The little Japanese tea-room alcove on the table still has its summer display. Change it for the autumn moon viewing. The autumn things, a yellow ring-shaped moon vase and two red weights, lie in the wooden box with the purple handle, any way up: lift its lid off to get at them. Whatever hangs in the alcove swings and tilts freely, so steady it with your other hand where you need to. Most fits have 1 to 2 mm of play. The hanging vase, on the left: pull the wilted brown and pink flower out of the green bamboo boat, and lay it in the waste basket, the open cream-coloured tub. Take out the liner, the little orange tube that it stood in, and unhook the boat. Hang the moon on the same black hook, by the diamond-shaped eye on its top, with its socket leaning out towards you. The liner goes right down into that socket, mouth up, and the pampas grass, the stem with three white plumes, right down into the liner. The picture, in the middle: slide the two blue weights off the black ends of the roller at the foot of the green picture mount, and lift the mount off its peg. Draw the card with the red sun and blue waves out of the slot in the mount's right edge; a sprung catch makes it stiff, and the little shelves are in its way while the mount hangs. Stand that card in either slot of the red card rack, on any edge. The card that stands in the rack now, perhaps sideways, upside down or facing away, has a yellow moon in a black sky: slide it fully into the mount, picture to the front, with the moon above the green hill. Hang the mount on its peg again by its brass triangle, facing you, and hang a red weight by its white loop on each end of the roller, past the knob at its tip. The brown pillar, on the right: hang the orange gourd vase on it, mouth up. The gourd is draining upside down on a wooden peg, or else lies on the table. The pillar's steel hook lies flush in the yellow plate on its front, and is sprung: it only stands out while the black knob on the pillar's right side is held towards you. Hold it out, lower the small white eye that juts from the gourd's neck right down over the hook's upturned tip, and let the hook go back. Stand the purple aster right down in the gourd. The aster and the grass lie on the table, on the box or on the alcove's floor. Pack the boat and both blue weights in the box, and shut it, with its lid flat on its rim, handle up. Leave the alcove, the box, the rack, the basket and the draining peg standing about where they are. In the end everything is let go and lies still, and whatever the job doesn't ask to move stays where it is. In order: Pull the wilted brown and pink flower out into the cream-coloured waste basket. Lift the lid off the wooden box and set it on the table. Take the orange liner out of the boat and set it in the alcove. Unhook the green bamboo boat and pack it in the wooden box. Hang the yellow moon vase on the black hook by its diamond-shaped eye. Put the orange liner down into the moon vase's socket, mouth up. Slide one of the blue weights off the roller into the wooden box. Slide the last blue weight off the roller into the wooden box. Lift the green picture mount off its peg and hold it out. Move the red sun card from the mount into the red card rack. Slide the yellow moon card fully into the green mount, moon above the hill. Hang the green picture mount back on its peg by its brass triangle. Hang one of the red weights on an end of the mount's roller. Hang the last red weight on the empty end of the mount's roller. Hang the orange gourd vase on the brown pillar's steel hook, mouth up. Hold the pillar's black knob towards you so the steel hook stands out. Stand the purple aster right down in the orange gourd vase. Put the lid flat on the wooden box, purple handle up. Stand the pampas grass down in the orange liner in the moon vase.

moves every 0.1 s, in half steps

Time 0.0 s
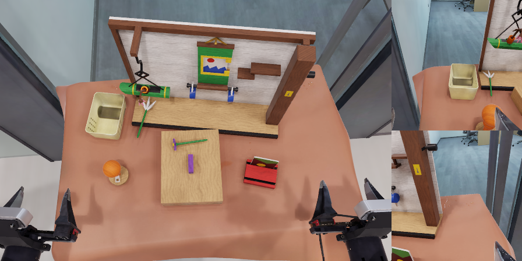C569 R570656282496520598600506503085 L428654280508525597600501492084

L523500519502500500486
L546500538506500500486
L534490534510496501493
L530476538516494499485
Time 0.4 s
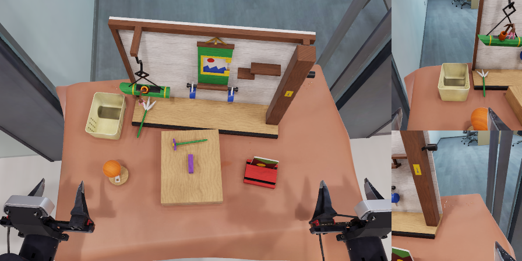C569 R570656282496520598600506503085 L435657285509526596599503490071

L544480544514496497486
L554480549516498497492
L552472551520496495485
L553466553520496495486
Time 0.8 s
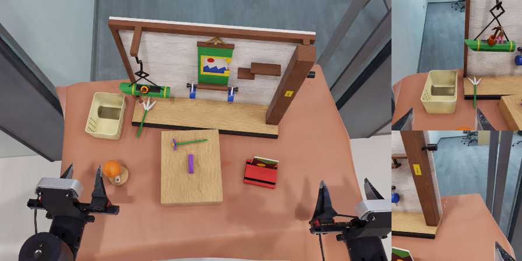C569 R570656282496520598600506503085 L446658294509523597599505490048

L554468551518498495493
L554476551516498497490
L554482551514498497491
L552484549514498499495
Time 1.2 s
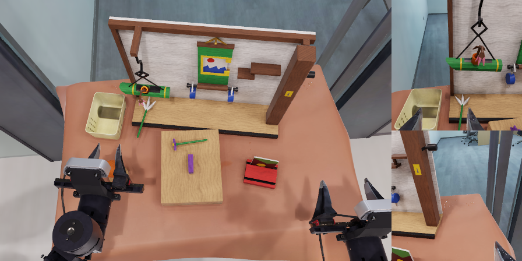C569 R570656282496520598600506503085 L457656305509516598599504490036

L550484551514498499500
L544488548512498499500
L538488542510500499500
L528490531508500500500
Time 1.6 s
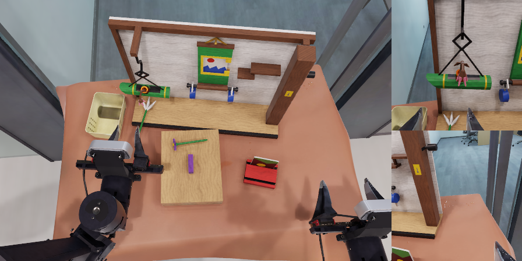C569 R570656282496520598600506503085 L466655314508510599599505491036

L521492527506500500500
L515494525
L511494521504500500500
L507496518
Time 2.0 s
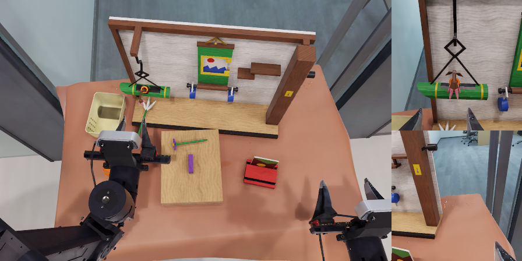C569 R570656282496520598600506503085 L468655318508509599600505492036

L507496514
L507494514504500500500
L509496514
L507496514
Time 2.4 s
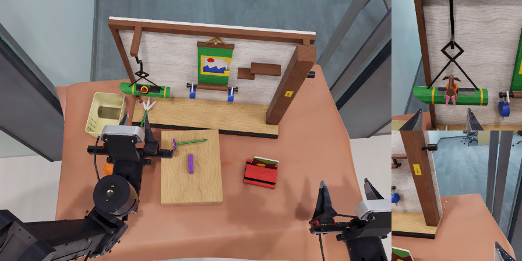C569 R570656282496520598600506503085 L469655321507508599600505493036

L506496508
L504498504
L504496500
L504496500
L504496500
L504496500
L504498500
L506494500502500500500
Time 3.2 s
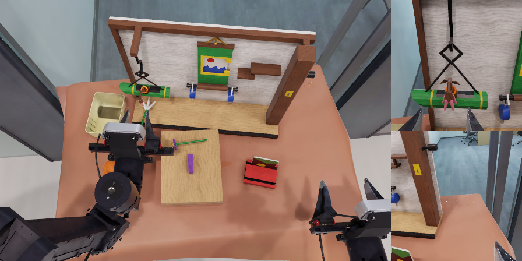C569 R570656282496520598600506503085 L470655322507507600600506493036

L508490502502498498500
L505492518
L498498532
L498504532
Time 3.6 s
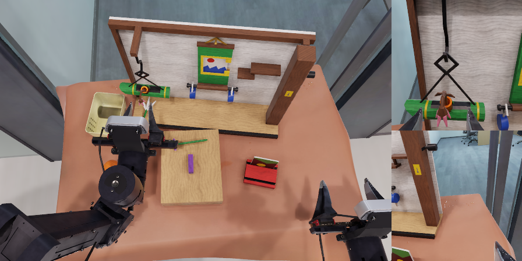C569 R570656282496520598600506503085 L471653326506505600600505494036

L499504528
L501504520
L501504516
L499504510
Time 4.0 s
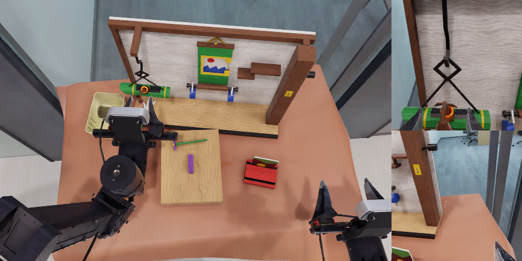C569 R570656282496520598600506503085 L471653330506506600600505494036

L500504506
L500504504500500500464
L500502502500500500464
L498500502500500500480
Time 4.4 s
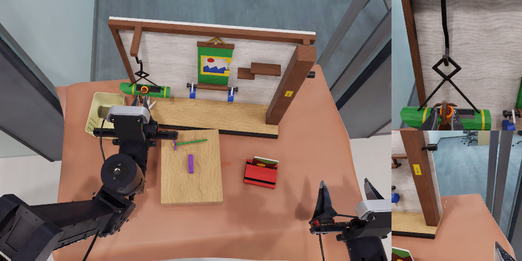C569 R570656282496520598600506503085 L471654330506506600600506494011

L498498502500500500490
L498500500500500498490
L500500500500500500490
L500492496
L498486492
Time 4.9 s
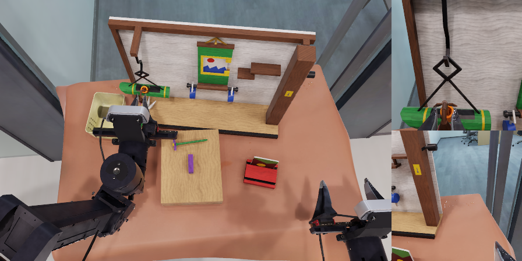C569 R570656282496520598600506503085 L471653330506506600600506493011

L499472482
L499464474
L497460472
L495464472
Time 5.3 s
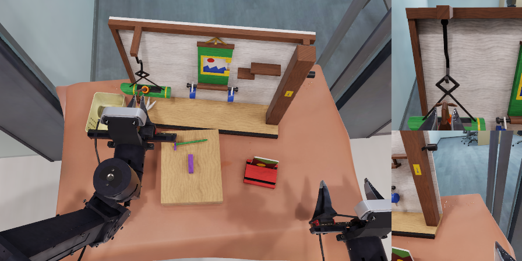C569 R570656282496520598600506503085 L471646326507505600600505493011

L495482482
L496498492
L496506498
L496502498
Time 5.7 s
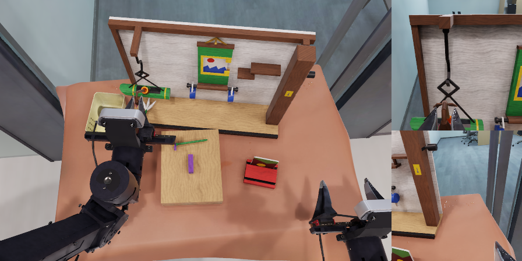C569 R570656282496520598600506503085 L471644324507506600600505493011

L496502498
hold
hold
hold
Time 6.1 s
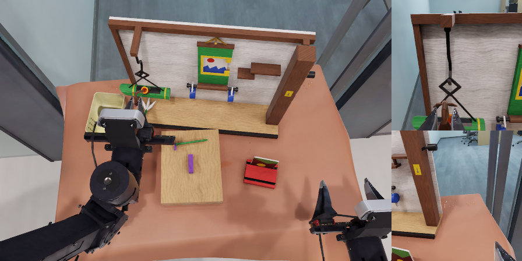C569 R570656282496520598600506503085 L471644324506506600600506493011

hold
L488508491484498493490
L477518481471498487490
L466530494461496482490
L461544510457496482490
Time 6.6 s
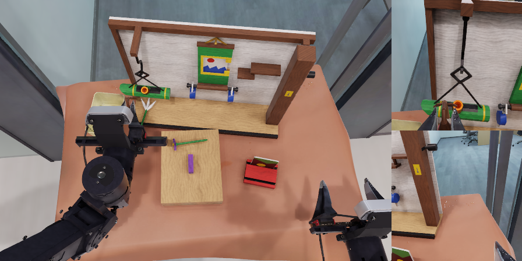C569 R570656282496520598600506503085 L466646322505522597600498496011

L463544520455496482490
L467538522457498480490
L469536522457498480490
L469536522457498480490
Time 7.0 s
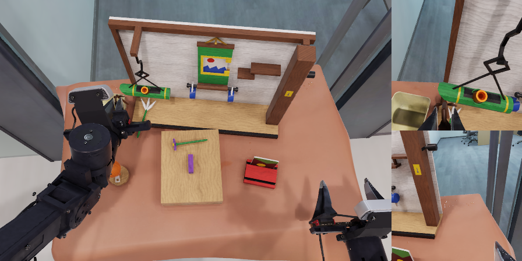C569 R570656282496520598600506503085 L459651327505544590599487500011

L469536524457498480490
L469540522457498480490
L471538523457498482490
L471536523457496482490
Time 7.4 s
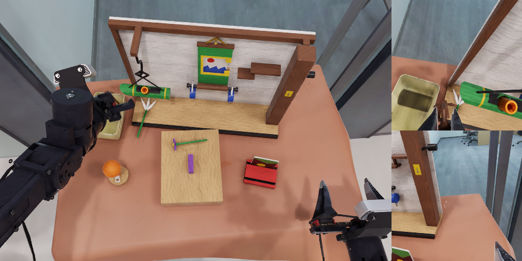C569 R570656282496520598600506503085 L451657334510567574597476509011

L471536523457496480490
L471536521455496480490
L471536519455496480490
L471536517455496480490
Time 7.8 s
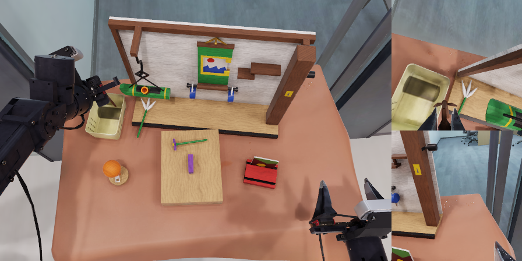C569 R570656282496520598600506503085 L444662340516582554593469520011

L473538515457498480490
L473540513457498480490
L475542511455496482490
L478544509455496482490
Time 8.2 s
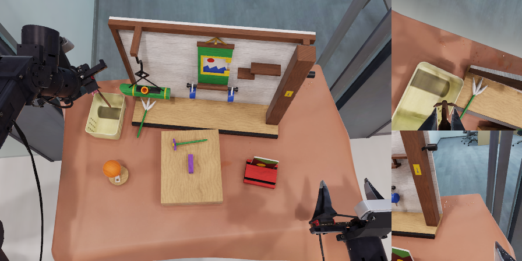C569 R570656282496520598600506503085 L438669345525591532589465531011

L484548501455496480490
L490550496455496478490
L499550490469498486490
L503546486484498493490
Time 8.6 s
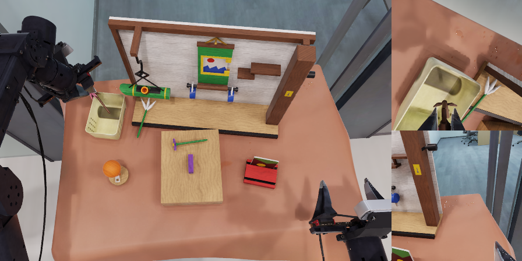C569 R570656282496520598600506503085 L435679346532594513585466541011

L504534494494500496490
L504520500
L504516500
L504520498
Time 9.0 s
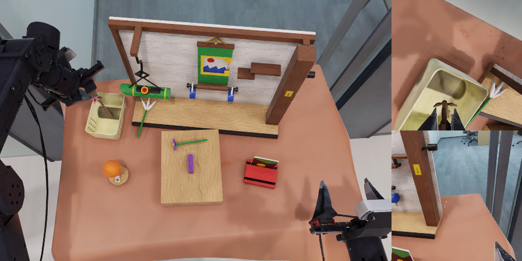C569 R570656282496520598600506503085 L435683346532594512585466541011

L504522498
L504522498
L504520498
L504518498
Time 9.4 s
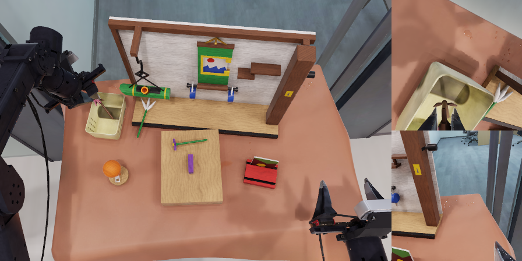C569 R570656282496520598600506503085 L435686346532594512585466541011

L504518498
L504512498
L504508498
L504504496
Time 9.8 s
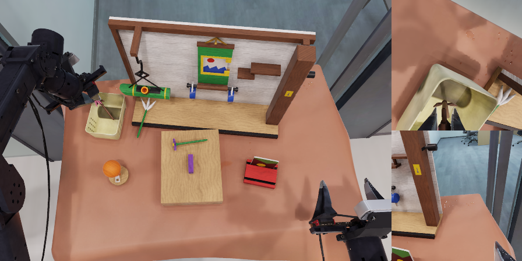C569 R570656282496520598600506503085 L435687346532594512585465541011

L504504496
L504504496
L504504496
L502504498
hold
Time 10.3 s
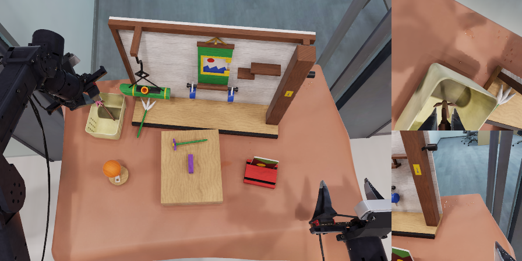C569 R570656282496520598600506503085 L436688346534593511584465541011

hold
hold
hold
R474512507490500499488 L500498500500500500518
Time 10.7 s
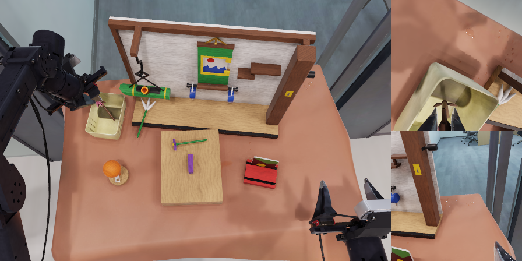C569 R569657282495522597600505504082 L436688346534593511584465541013

R445524513482500499488 L500498500500500500518
R455510514488504499494 L500500500500500500513
R461492518494508502487
R449498519488506503488
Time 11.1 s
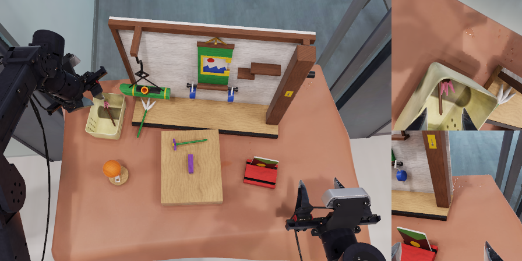C569 R560663284495534594600502505069 L436688346534593511584465541027

R437506519484504503493
R463498514494506504500
R461498514492506504488 L500482500
R447504515486506503488 L500466500
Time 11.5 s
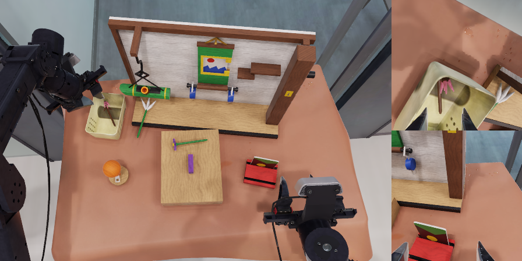C569 R549665286496545589600502504054 L436686346534593511584465541027

R431512517480504503493 L500456498
R433516515480504501487 L500454496
R433514513478504499488 L500450496
R433514511478504499493 L500448496
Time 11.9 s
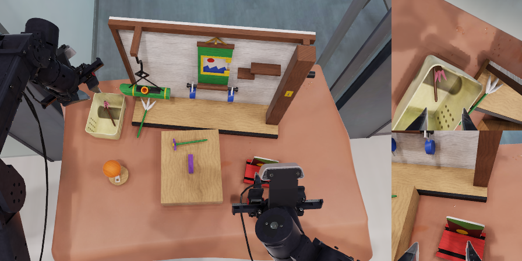C569 R534668289496558581600501504039 L436679346534594511584465541027

R435514509478504497489 L507452484504506502500
R435516509478504497490 L511458475506512504500
R434514507476504497495 L513460471508518506500
R430516504474502499500 L520472463507520510500
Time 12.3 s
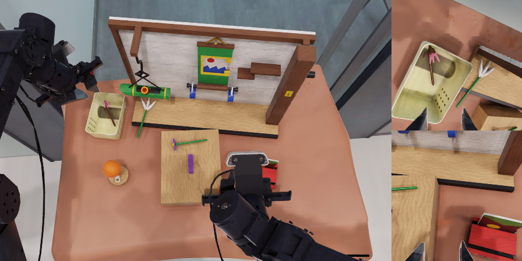C569 R520671292498570572600500503030 L438672341533594511587465534027

R432516505474502499500 L522482455509522512500
R434518505476502497500 L524484457511522511500
R434520507476500497500 L522486459513522511500
R435522509474500497500 L522490457513522511500
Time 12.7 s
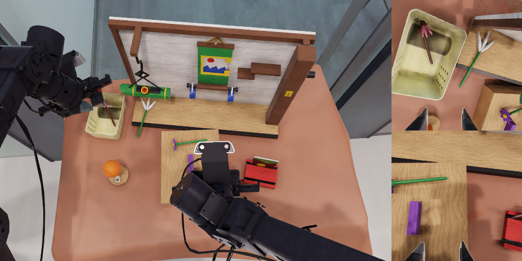C569 R506675294499580560600499503030 L444669331530595511593468521027

R439522509476500497500 L522494459511522511500
R453528512478500497500 L524496459513524511500
R469532512480500497500 L522498459513522511500
R479528513484502497500 L520496465511520511500
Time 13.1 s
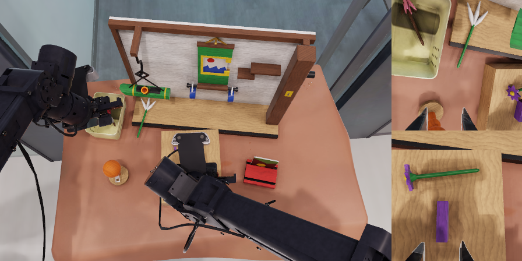C569 R497680297500587549600498504030 L449669323528595512596471507027

R487516511488502497500 L513496479510514508500
R494504504 L507498484508510506500
L507498484508510506500
R502496500 L507498484508508506500
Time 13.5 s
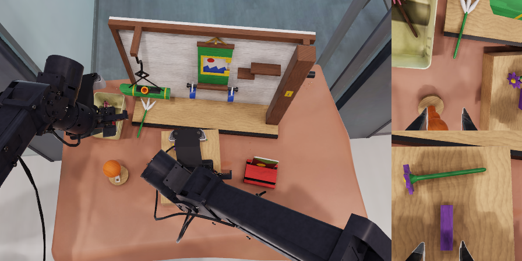C569 R495682298501589545600498503030 L452669317526596513597474498027

R502496502 L507498488506508506500
R502496502 L504498492506506504500
L503498490506506504500
L504498490506508504500
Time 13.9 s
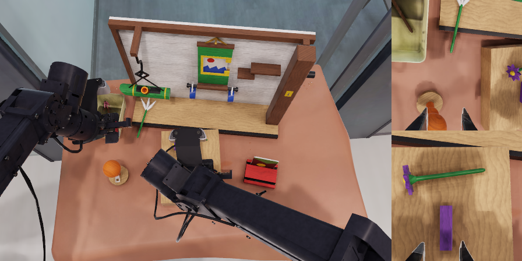C569 R495682298501589545600497503030 L453669315525596514597476494027

L504498492506506504500
L500498496504504504500
hold
L496498504
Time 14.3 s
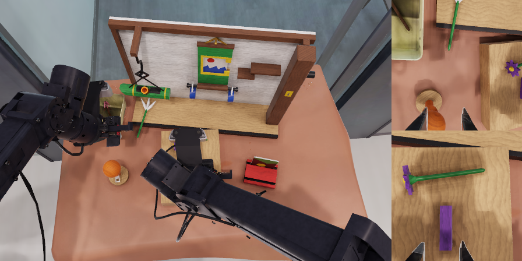C569 R495682298501589545600497503030 L454669314525596514597476492027

L496498502
L496498502
L498498502
hold
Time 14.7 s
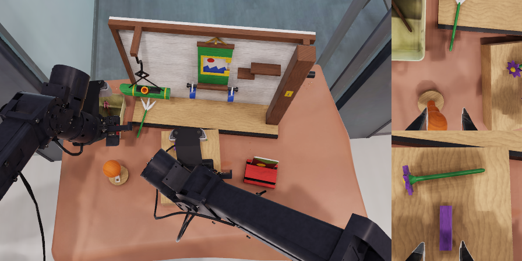C569 R495682298501589545600497503030 L454669314524596515597477492027

hold
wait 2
R500512508
R499526516
R497530518502500500500
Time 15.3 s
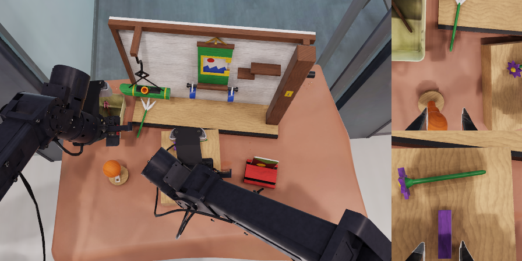C569 R496685300502589545600497502030 L454669314523596515597478492027

R495528516
R495522512
R497518510
R500510506
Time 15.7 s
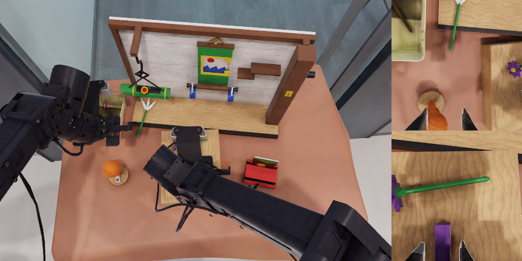C569 R495688302502589545600497501030 L454669314523596515597478492027

R498508504
R498506502500498500470
R498504500500498498470
R498502500500498500484
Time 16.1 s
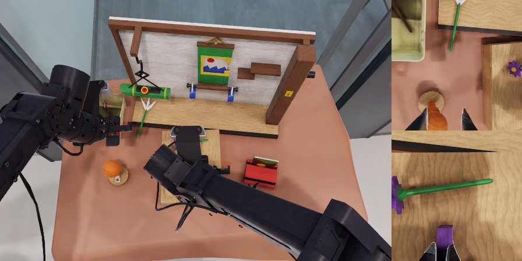C569 R495689303501589545600498501012 L454669314523596515597478492027

R500504500500498498488
R500504500500498498488
R500504500500500498488
R500494500
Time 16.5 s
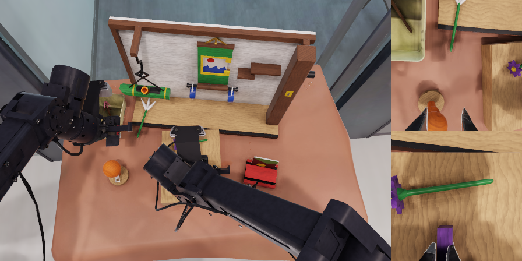C569 R495689303502589545600497502012 L454669314523596515597478492027

R502486498
R502466498
R502446498
R500454500
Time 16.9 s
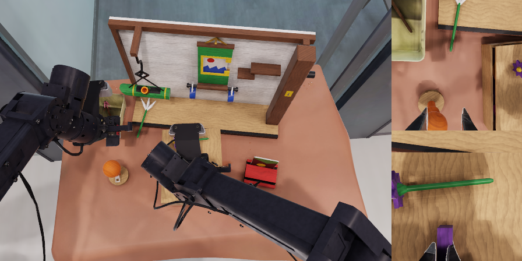C569 R495684303503590544600496502012 L454669314523596515597478492027

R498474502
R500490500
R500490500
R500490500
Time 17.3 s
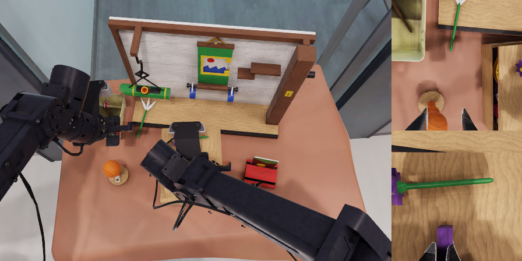C569 R495683303503590544600496502012 L454669314523596515597478492027

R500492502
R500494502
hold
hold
